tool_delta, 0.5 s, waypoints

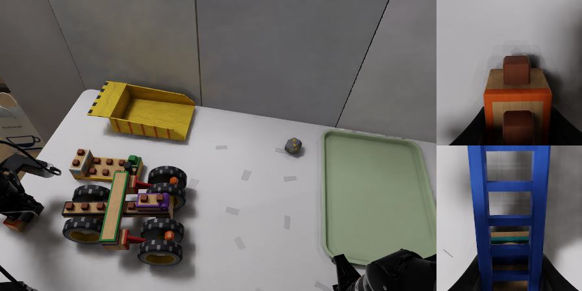R 238 665 134, -1 100 0, 24 0 -97, 31. L -445 675 338, -1 100 0, 96 1 -28, 31. Camera 693, 0 78 62, 100 0 0

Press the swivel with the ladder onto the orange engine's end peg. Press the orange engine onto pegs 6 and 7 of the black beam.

R503499464500501498469 L498504466499500500469
